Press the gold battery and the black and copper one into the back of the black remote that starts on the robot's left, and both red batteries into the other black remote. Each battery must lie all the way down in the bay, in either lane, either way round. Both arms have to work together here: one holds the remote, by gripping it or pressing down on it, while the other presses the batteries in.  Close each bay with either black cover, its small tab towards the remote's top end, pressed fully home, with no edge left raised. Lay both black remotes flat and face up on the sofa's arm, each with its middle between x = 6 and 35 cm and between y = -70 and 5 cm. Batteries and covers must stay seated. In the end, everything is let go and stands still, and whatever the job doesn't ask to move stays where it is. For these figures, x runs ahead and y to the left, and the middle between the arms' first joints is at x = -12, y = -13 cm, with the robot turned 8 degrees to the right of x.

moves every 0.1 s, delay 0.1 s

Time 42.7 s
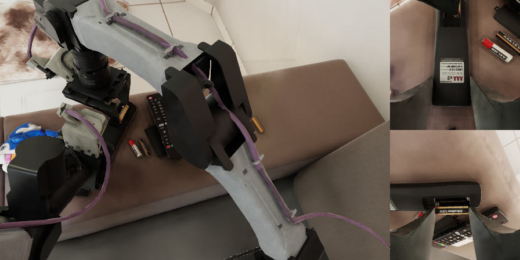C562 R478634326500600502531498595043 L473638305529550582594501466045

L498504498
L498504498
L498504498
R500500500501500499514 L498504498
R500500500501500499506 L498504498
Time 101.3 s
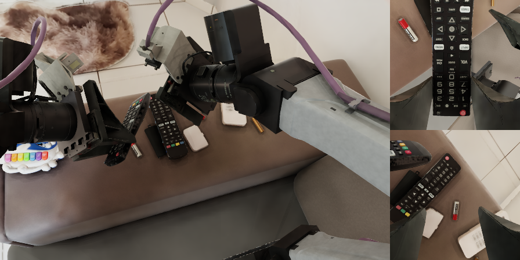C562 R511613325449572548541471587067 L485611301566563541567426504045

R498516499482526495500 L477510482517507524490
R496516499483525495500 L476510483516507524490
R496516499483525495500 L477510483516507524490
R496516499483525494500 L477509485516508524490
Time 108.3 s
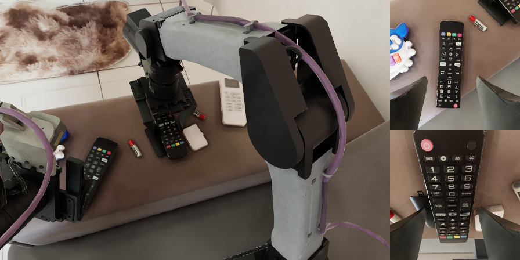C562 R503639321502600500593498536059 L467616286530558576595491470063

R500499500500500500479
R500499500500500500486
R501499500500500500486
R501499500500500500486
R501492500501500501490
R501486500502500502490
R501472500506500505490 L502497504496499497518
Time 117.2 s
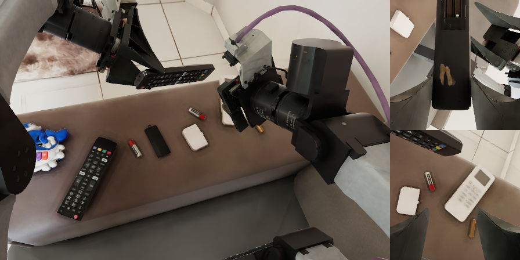C562 R536609324461559571575476561059 L498598328591541498541409501046

R496503511486523506500 L481523510527512504490
R496503511486523506500 L481524510528512504490
R494503511487523507500 L481525510528512504490
R493503511487523507500 L481525508527511505490
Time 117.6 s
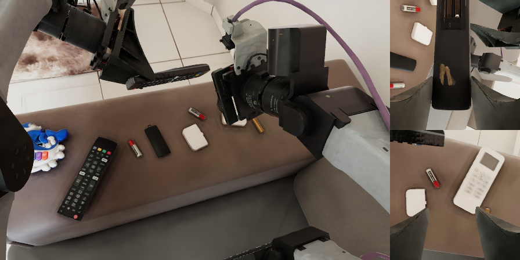C562 R534612325473570566588489547059 L495601329590544499541413472046

R491504511487523506500 L481525507526511505490
R490504512487523506500 L481520505526511505490
R490504511488523506500 L481511506528512504490
R490504511488523506500 L481507506529512504490
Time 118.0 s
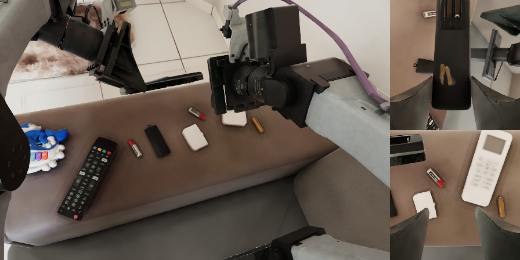C562 R532615326482578559595499530059 L491609330589546499539422452046

R489505511488523506500 L481504506531512504490
R488505512488523506500 L481504506531511504490
R488506511488522506500 L481503505530511504490
R488506512488522506500 L481503505529511504490
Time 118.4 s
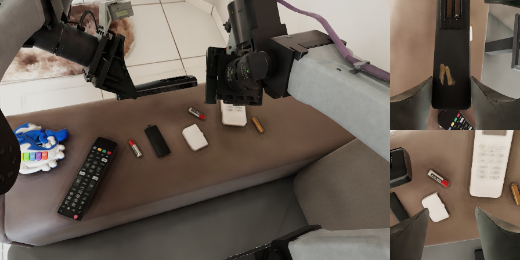C562 R530618328491588547600508504059 L487615330588548501533441426046

R488507511487522506500 L481504505529512504490
R488507512487522506500 L481504506529512504490
R488507512488522506500 L481504506530512504490
R487508511488522507500 L481504506530511504490
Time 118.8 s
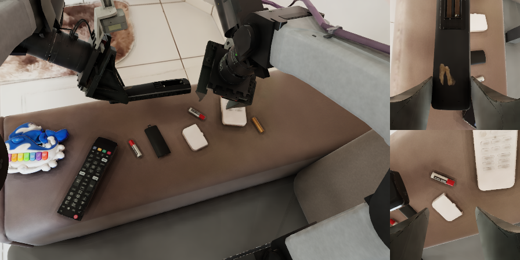C562 R527621330496594534598510481059 L483619330587549503524462411046

R487509510487522507500 L481506506530511505490
R488510510486522507500 L481509506529511505490
R490512509488518506500 L485512504522509504490
R491511508491513504500 L489512503515506503490
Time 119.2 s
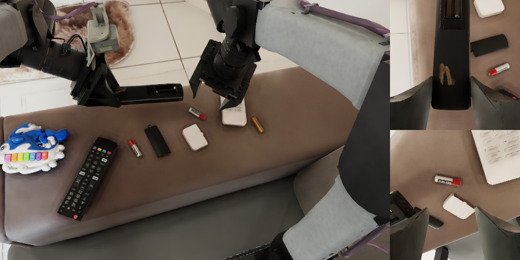C562 R524624332498598520591510460059 L479624330586550506514487402046

R493510506493508503500 L491510503510503502490
R494508506495505502500 L493509502507501502490
R496507505496504501500 L493508501504500501490
R497507504496503501500 L492507500503500501490
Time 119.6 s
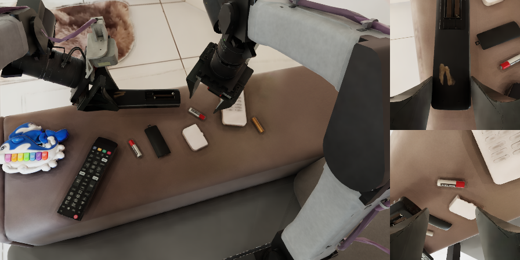C562 R522627333498599514587509451059 L479628331586550507510497401046

R497507504496503500500 L492507502503500501490
R497507504496503500500 L493509501
R497507505496503500500 L493511501
R497505505497502501500 L493510499
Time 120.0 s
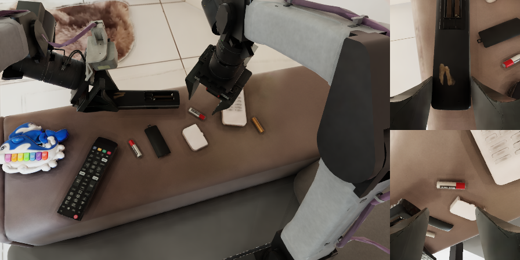C562 R522629333498599511586507449059 L478629331586550508509499400046

R498504505 L493508499
R498502504 L493508500
R498502503 L493507500
R498502503 L493507500
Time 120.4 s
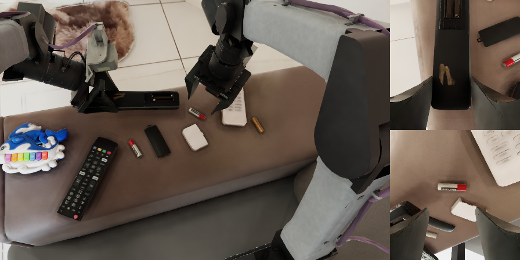C562 R522629334498599510585507447059 L478630331586550508509500400046

R498502503 L493507500
R499502503 L495507500
R499501502 L497506499
L499505499
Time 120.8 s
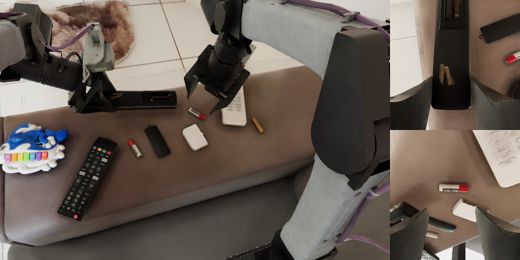C562 R521630334497600509585507447059 L477631331586550509510501400046

L500505499
L500504499
L500504499
L500503499
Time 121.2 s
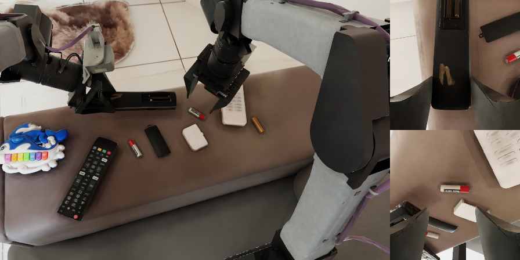C562 R521630335497600509585507447059 L477631331586551509510500400046

L500502500
hold
hold
hold
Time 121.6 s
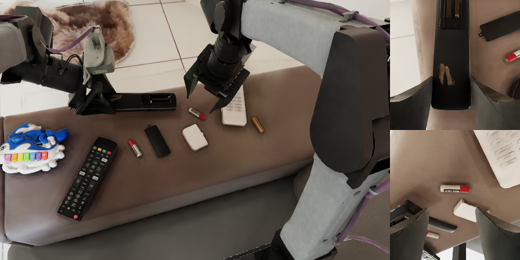C562 R521630335497600509585507447059 L477632331586551508510500400046

hold
R500509501499500499500 L501504501
R500516501497500498500 L501509501501501500490
R501518499496500498500 L502510500
R500516500497500498500 L502511498
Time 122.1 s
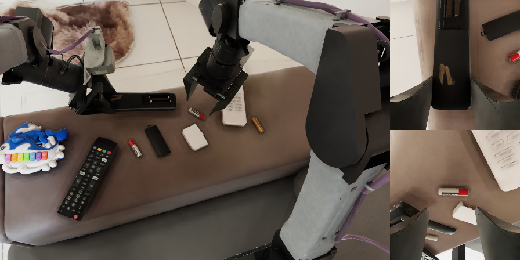C562 R521633334498600505585504447059 L477633332586551509510501400046

R499511501498500499500 L502508498
R499510503 L502507499
R499510503499500499500 L502506499
R499506503 L502505498
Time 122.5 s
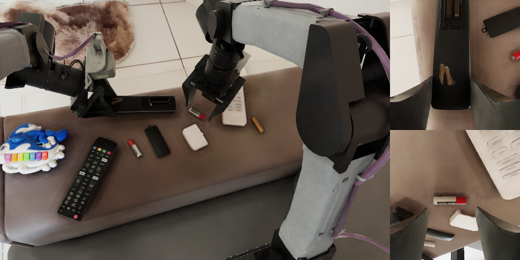C562 R522637334500600501585501447059 L477636331586551509510501400046

R499506503500499499500 L502505498
R499507503500499499500 L502505499
R499509502499499499500 L502506499
R499507501 L502505498
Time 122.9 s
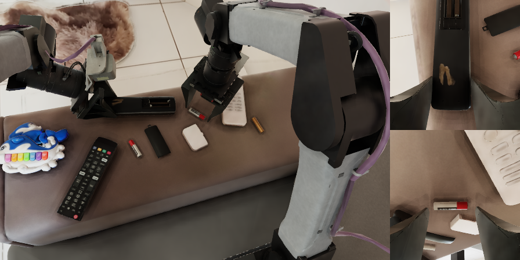C562 R522639334501600499585499447059 L477637331586551509510501400046

R499504502 L502503498
R499500503 L502501499
R499500502
L502501499
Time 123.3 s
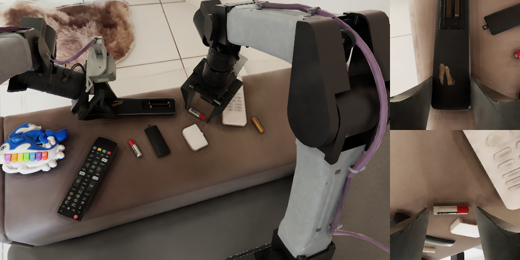C562 R521640334501600498584498447059 L477638331586551508510501400046

hold
hold
hold
hold
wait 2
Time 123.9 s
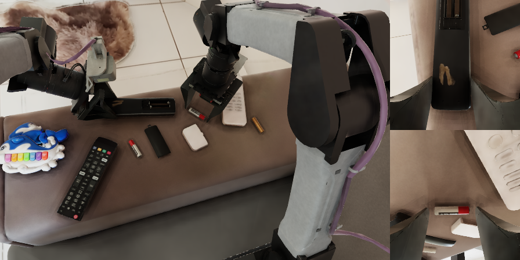C562 R521640335501600499585499447059 L477638331586551509510501400046

hold
R501501499500500499471
R501501499500500499471
R501501499500500499484
R501501499500500500488
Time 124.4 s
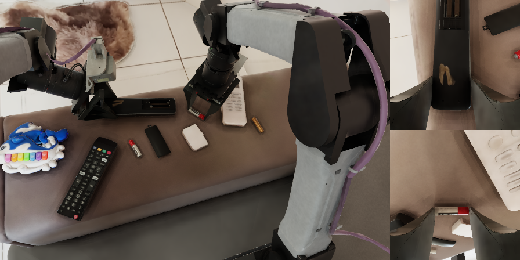C562 R521640335501600499585499447043 L477638331586550509509501400046

R501501499500500500488
R501501498499500500488
R501486498503500501490 L499502500
R501471498507500503490 L499503500
R501456498511500504490 L499504500
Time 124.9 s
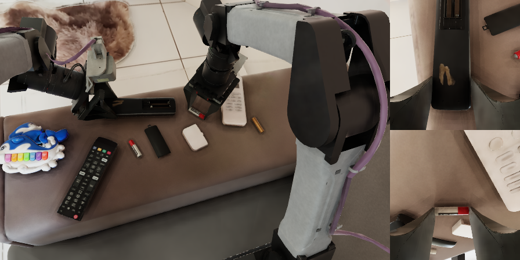C562 R522640335501600500585499447043 L477638331586550509509501400046

R500458501511500504490 L500503500
R503459506509493503490 L500504500
R509464508506486501490 L500504500
R509468515504479500490 L499504500
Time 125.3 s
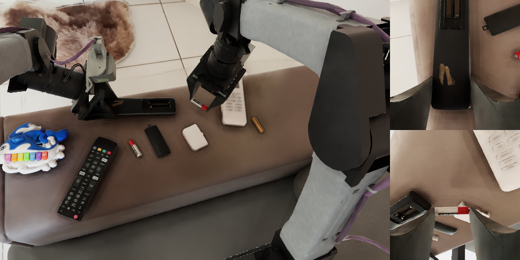C562 R522630335498600508586506450043 L477638331586550509509501400046

R507469523505476501490 L499503499
R494480520503473500490 L499503500
R483493510500472499490 L500503499
R470501501498473498490 L500503500
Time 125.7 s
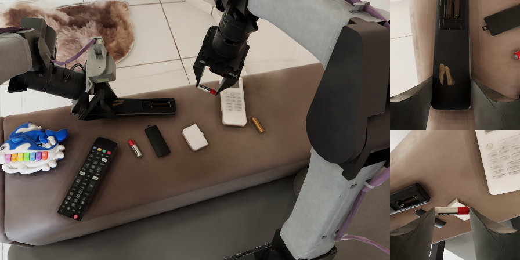C562 R524622340497599512594507467043 L477638331586550509509501400046

R458501495499474499490 L499503499
R461500496500479500490 L499503499
R462502495500482500490 L499503499
R465503495499485499490 L500503499
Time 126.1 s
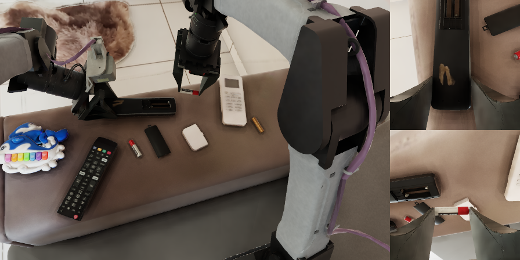C562 R513624338497600509600503494043 L477638331586550509509501400046

R465504494499486499490 L500503499
R471503495499489499490 L499503499
R479504498499493499490 L499503499
R484506500499496499490 L499503499
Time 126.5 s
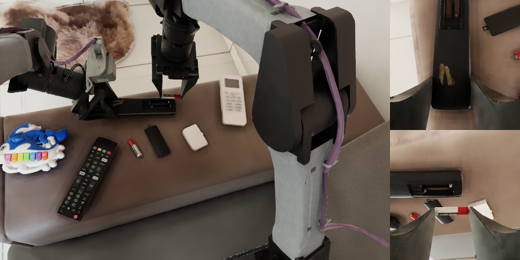C562 R503627336498600506600501508043 L477638331586550509509501400046

R487508500498498499490 L499503499
R488507499 L499503499
R489505499499498500490 L499503499
R489503500499499500490 L499503499
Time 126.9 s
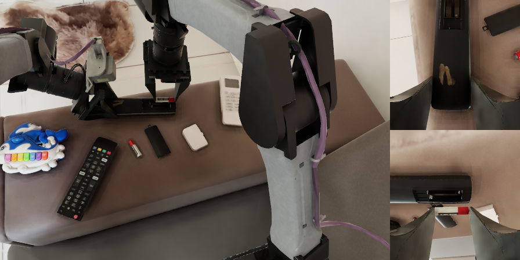C562 R501631335500600504599500511043 L477638331586550509509501400046

R489502500 L499503499
R489503500499499500490 L499503499
R490503499 L500503499
R492501500 L500503499
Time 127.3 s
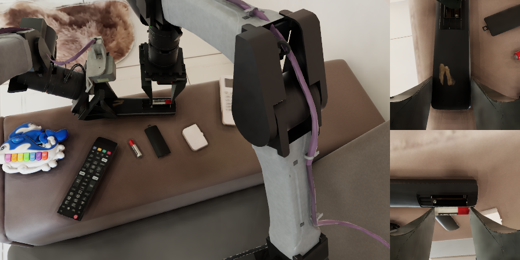C562 R499633335501600503599499512043 L477638331586550509509501400046

R493498500 L499503499
R494497501 L499503499
R494497501 L499503499
R494497500 L499503499
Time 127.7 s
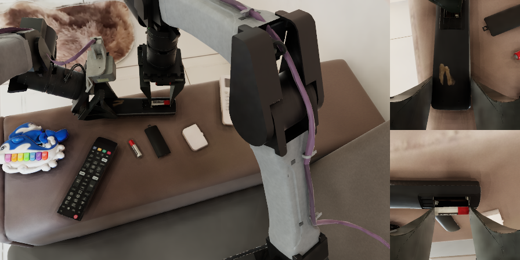C562 R498633335501600502599499513043 L477638331586550509509501400046

R494497500 L499503499
R495498500 L499503499
R497499500 L499503499
L499503499
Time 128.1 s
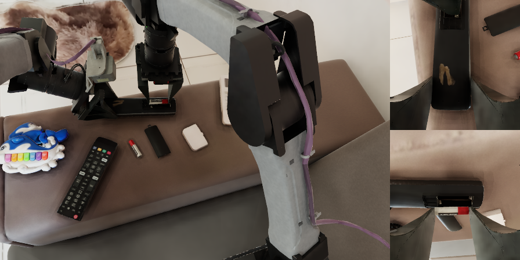C562 R497633335500600503599499513043 L477638331586550509509501400046

L499503499
L499503499
L499503499
R501502499499501500490 L499503499
R503505498499502500490 L499503499
R504506498498503500490 L499503499
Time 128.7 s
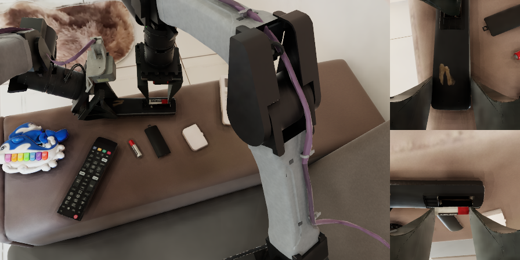C562 R497633335500600503599499512043 L477638331586550509509501400046

R505508497497502499490 L499503499
R505510496497502499490 L499503499
R505509497497501499490 L499503499
R505506497 L499503499
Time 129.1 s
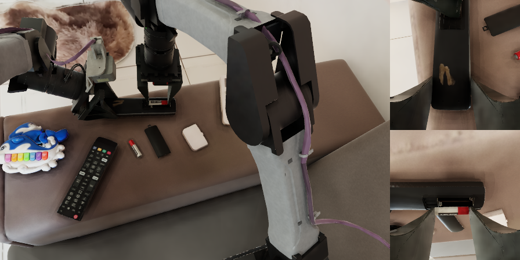C562 R497634335501600502599499511043 L477638331586550509509501400046

R505505497 L499503499
R505504497 L499503499
R505504497 L499503499
R504504496 L499503499
R504503497 L499503499
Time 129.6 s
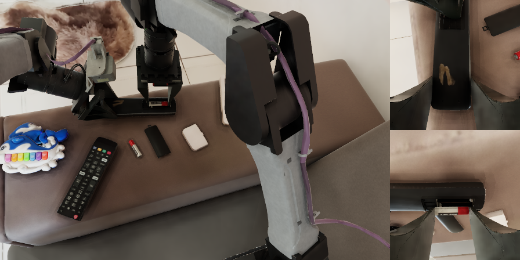C562 R497635335502600501599498511043 L477638331586550509509501400046

R503502499 L500503499
R502502499 L500503499
R502502499 L499503499
L499503500
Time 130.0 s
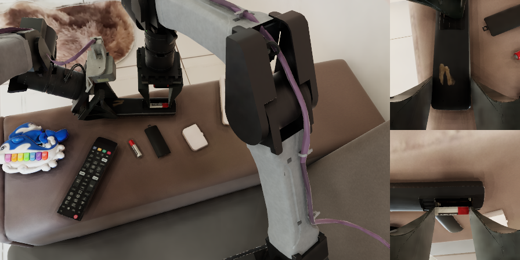C562 R498635334502600500599498511043 L477638331586550509509501400046

L499503500
L499503499
L499503499
R501499501 L499503499
R501499502500498500490 L499503499
R501499502 L499503499
L499503499
L499503499
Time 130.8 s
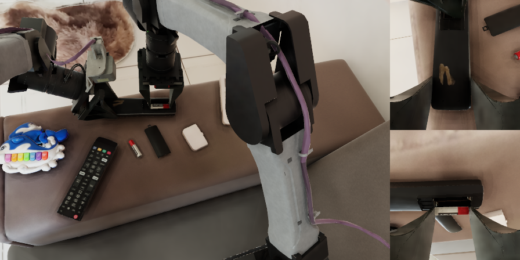C562 R498635334502600499599498511043 L477638331586550509509501400046

L499503499
L499503499
R499499501 L499503499
R498499502 L499503499
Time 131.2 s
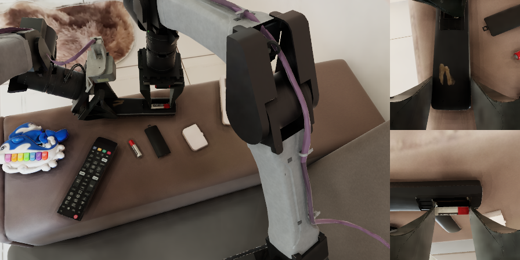C562 R498635334502600499599498512043 L477638331586550509509501400046

R498499502 L499503499
R498499502 L499503499
R499499501 L499503499
R499498501 L499503499
L499503499
L499503499
L499503499
L499503499
R500499500501500500514 L499503499
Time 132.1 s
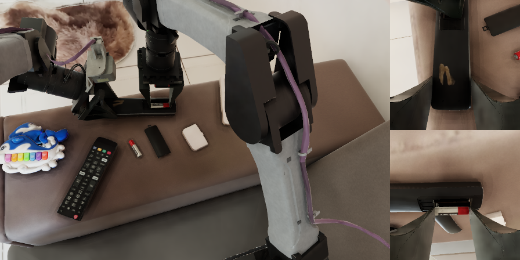C562 R498635335502600499599499512043 L477638331586550509509501400046

R500499500501500500506 L499503499
R501499500 L499503499
R502499500 L499503499
R504499500 L499503499
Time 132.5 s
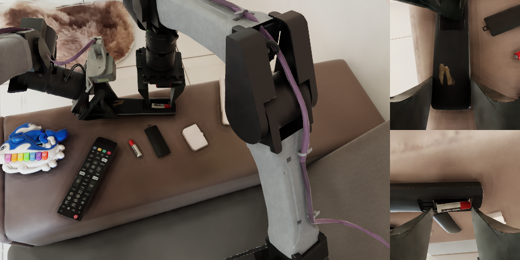C562 R498635335502600499599499512049 L477638331586550509509501400046

R505499501 L499503499
R507499500 L499503499
R507499500 L499503499
R507500500 L499503499
R505499499 L499503499
